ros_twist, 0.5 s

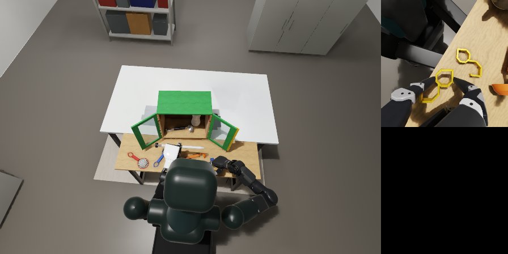R 301 -142 47, -20 35 -92, 84 54 2, 26, tips 21 70 204, 17 117 202, 3 69 135, -20 76 137, -43 84 138. L 395 60 172, 74 -39 -55, 61 5 79, 15, tips 7 93 183, 9 131 179, 20 97 133, 42 104 129, 65 111 125. Camera -82 -16 1277, 49 2 -87, 9 -100 2

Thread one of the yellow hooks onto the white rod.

right_twist: {linear: {x: 0.028, y: 0.016, z: 0.096}, angular: {x: 0.63, y: 0.13, z: -0.21}}
right_gripper: {position: 0.000}
right_thumb: {thumb_x: 0.000, thumb_y: 0.000, thumb_z: 0.000}
right_index: {index_x: 0.000, index_y: 0.000, index_z: 0.000}
right_middle: {middle_x: 0.000, middle_y: 0.000, middle_z: 0.000}
right_ring: {ring_x: 0.000, ring_y: 0.000, ring_z: 0.000}
right_little: {little_x: 0.000, little_y: 0.000, little_z: 0.000}
left_twist: {linear: {x: 0.000, y: 0.000, z: 0.000}, angular: {x: 0.00, y: 0.00, z: 0.00}}
left_gripper: {position: 0.000}
left_thumb: {thumb_x: 0.000, thumb_y: 0.000, thumb_z: 0.000}
left_index: {index_x: 0.000, index_y: 0.000, index_z: 0.000}
left_middle: {middle_x: 0.000, middle_y: 0.000, middle_z: 0.000}
left_ring: {ring_x: 0.000, ring_y: 0.000, ring_z: 0.000}
left_little: {little_x: 0.000, little_y: 0.000, little_z: 0.000}
